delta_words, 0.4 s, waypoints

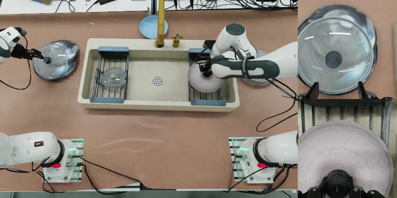R 318 904 462, 0 100 0, 100 0 -4, 37. L -638 845 532, 14 96 26, 99 -14 -1, 66. Camera 1035, -2 95 32, 100 2 0

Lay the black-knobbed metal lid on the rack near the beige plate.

R right 0 close 37 L left 20 down 8 away 1 cw 1 tipleft 2 close 1
